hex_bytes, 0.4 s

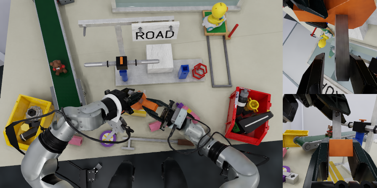R 18 683 170, -85 -32 41, 46 -8 88, 22. L -16 645 194, 63 57 53, -78 44 44, 28. Camera 821, 0 96 28, 100 0 0

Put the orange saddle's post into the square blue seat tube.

7F27EF7FC80B7F4806D9B7E28196018217BA7B8A89
